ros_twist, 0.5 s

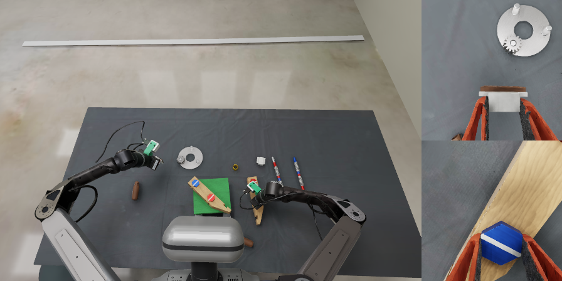R 370 -239 51, 12 10 -99, 60 -80 -1, 32. L 530 246 200, 42 -27 -87, -53 -85 1, 25. Camera 52 -24 1212, 50 1 -87, -1 -100 -2

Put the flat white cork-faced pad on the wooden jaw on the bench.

right_twist: {linear: {x: 0.000, y: 0.000, z: 0.000}, angular: {x: 0.00, y: 0.00, z: 0.00}}
right_gripper: {position: 0.000}
left_twist: {linear: {x: -0.023, y: -0.036, z: 0.021}, angular: {x: 0.00, y: 0.01, z: -0.02}}
left_gripper: {position: 0.000}
